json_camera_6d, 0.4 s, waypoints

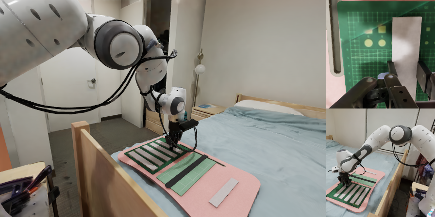R 58 224 827, -6 96 26, -67 15 -72, 30. Camera 458, 7 -96 -26
{"arm": {"position": [0.058, 0.224, 0.827], "rotation": [0.738, 0.222, -0.638, -0.672, 0.151, -0.725], "gripper": 0.030}}

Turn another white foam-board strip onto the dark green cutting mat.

{"arm": {"position": [0.057, 0.222, 0.825], "rotation": [0.737, 0.221, -0.639, -0.673, 0.144, -0.726], "gripper": 0.049}}
